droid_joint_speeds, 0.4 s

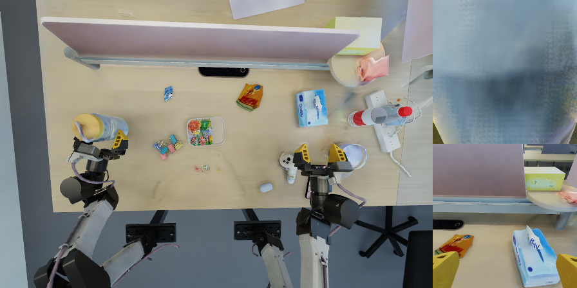R joints -27 77 37 28 -26 -7, 394 -352 221, 98 -1 -19, -1 -100 1, 86. L joints 25 107 37 66 38 2, 445 322 154, 97 -24 -6, -24 -97 1, 83. Camera 459 1 762, -10 -6 -99, 1 -100 6

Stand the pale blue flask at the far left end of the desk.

[-0.06, 0.26, 0.08, 0.26, 0.41, 0.11, 0.10, 0.09, 0.18, 0.18, 0.02, -0.28, -0.03, 0.28]
